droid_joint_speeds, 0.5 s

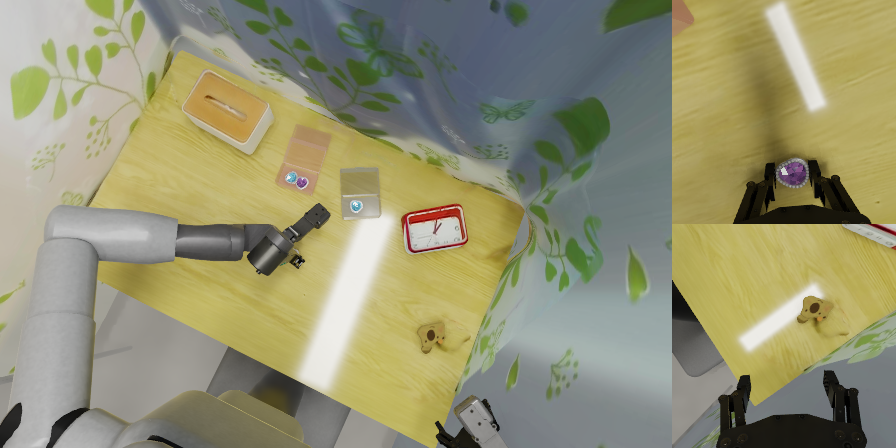R joints -76 51 70 -135 19 34 71, 207 -325 241, 22 38 -90, 86 -50 0, 72. L joints -61 36 98 -95 -129 35 58, 356 112 14, 11 -4 -99, -31 -95 0, 33. Camera 308 -30 1096, 14 7 -99, 43 -90 0

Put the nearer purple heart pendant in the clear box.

[0.00, 0.00, 0.00, 0.00, 0.00, 0.00, 0.00, 0.00, -0.11, 0.08, -0.06, -0.16, -0.19, 0.03, 0.16, 0.65]
